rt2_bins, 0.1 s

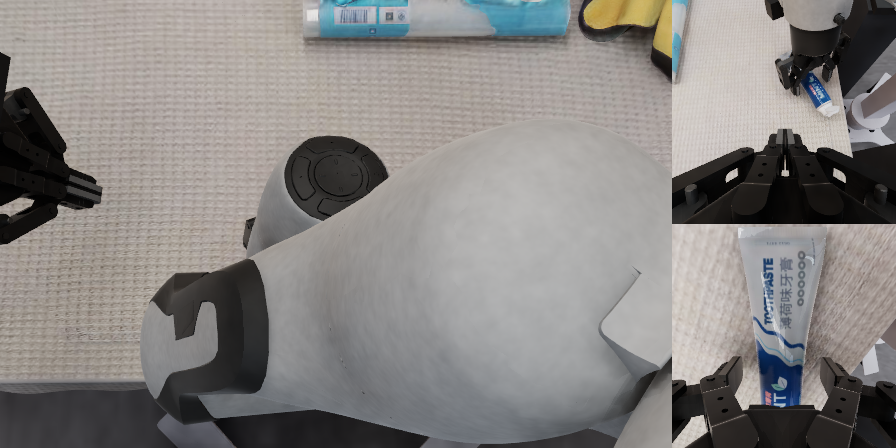R 245 54 23, -10 18 -98, -89 -46 0, 66. L 304 209 202, 0 -53 -85, -100 1 -1, 1. Camera 108 -12 851, 26 1 -96, 4 -100 0

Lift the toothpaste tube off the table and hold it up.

0 128 128 128 128 128 128 57 128 128 128 128 128 128 255
